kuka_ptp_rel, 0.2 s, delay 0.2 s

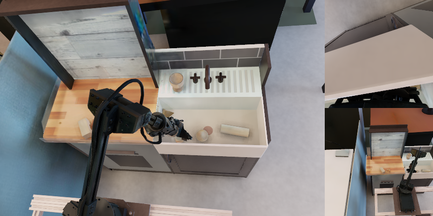R joints -27 47 29 -57 0 48, 287 -142 38, 24 -11 -96, 31 95 -3, 41. Camera 6 -250 793, 44 21 -87, 11 -98 -18

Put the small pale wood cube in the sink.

PTP_REL {A1 4.66, A2 -9.15, A3 3.23, A4 7.31, A5 7.41, A6 -0.08}
GRIP(55.7)
